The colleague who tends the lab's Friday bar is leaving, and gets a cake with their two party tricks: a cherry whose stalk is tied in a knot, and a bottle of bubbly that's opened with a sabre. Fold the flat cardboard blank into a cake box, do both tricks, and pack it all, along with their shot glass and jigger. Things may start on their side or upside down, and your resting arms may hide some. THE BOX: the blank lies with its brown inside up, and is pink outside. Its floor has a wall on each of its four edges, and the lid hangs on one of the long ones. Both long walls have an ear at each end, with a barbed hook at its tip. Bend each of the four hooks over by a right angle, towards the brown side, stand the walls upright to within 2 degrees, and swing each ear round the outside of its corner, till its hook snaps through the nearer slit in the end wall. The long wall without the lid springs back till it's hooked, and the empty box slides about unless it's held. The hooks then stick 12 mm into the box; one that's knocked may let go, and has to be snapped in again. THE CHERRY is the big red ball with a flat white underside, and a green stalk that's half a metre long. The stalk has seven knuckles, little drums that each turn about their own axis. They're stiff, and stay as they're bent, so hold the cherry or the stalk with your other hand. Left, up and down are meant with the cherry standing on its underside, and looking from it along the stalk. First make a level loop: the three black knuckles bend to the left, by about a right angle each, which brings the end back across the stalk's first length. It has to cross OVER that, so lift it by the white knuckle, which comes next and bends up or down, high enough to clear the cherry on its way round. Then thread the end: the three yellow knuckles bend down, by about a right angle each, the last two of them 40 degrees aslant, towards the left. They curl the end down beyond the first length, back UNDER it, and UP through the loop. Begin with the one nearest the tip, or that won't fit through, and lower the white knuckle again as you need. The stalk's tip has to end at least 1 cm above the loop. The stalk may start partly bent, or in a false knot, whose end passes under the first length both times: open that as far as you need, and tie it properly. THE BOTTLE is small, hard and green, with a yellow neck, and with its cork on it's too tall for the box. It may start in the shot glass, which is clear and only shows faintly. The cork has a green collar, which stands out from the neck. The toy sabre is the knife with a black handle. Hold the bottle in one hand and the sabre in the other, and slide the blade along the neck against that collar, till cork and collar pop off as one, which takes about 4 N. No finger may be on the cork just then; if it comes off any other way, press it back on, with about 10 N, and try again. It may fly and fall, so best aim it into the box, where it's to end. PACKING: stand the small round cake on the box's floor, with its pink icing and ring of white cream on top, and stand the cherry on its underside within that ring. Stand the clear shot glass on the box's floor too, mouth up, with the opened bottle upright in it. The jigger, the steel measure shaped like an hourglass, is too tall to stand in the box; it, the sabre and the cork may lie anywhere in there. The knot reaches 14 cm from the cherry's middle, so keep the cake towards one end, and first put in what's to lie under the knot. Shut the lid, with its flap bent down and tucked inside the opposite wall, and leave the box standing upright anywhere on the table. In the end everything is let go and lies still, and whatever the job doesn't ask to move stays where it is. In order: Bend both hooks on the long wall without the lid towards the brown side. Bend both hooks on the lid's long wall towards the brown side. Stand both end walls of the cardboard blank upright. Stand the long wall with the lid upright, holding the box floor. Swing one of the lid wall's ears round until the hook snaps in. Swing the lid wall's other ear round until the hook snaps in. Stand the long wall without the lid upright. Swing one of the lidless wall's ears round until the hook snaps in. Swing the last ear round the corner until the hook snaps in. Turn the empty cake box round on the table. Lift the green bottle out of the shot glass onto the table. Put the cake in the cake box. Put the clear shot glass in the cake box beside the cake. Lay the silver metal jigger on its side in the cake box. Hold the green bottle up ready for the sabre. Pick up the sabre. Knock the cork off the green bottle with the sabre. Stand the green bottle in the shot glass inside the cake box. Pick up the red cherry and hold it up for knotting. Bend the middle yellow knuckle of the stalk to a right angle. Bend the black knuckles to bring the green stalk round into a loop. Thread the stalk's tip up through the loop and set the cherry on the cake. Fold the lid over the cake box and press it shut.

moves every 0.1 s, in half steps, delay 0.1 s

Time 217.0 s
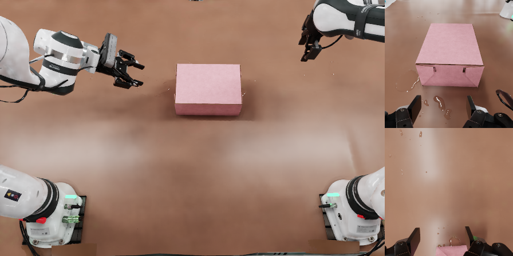C569 R597698396498600498494497400069e639589290 L454720389581558501500501400070e387594307

L478468484
L496472480
L496472480
L496472480
L496472480
L496472480
L496472480
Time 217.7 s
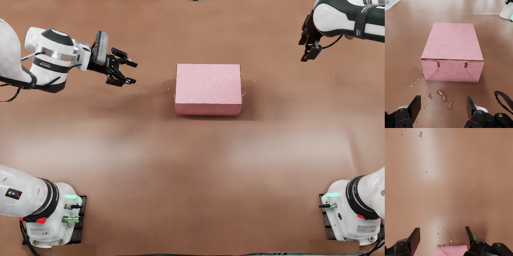C569 R597698396498600498494497400069e639589290 L450719390582557500500501400070e385594307

L496474484
L494478490
L494488494
L496496498
L496500500
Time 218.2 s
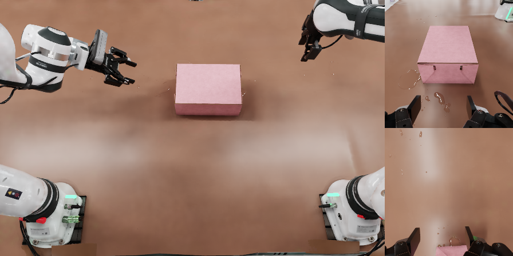C569 R597698396498600498494497400069e639589290 L450715387582558499498502400070e384593304

hold
L496500502
L496500502
L496500502
hold
hold
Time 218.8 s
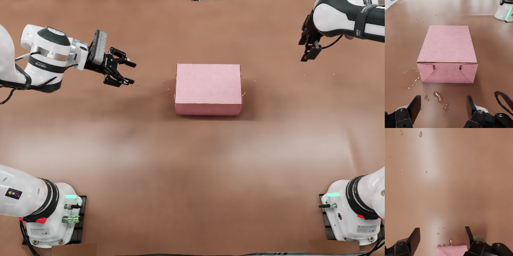C569 R597698396498600498494497400069e639589290 L449715387582558499498501400070e383593303

hold
hold
hold
hold
hold
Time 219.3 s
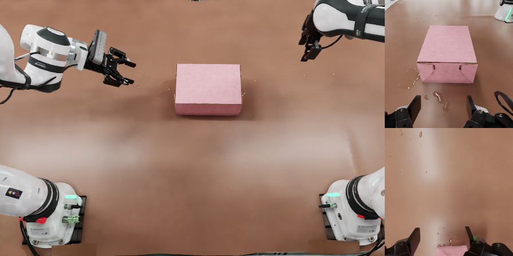C569 R597698396498600498494497400069e639589290 L449715387582558499498500400070e383593304

hold
hold
hold
hold
hold
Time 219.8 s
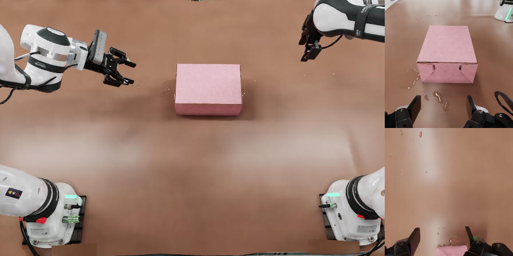C569 R597698396498600498494497400069e639589290 L449715387582558499498500400070e383593304

hold
hold
hold
hold
hold
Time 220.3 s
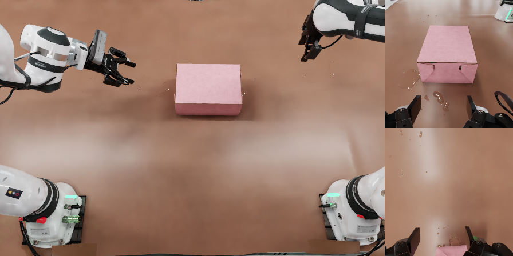C569 R597698396498600498494497400069e639589290 L449715387582558499498500400070e383593304

done
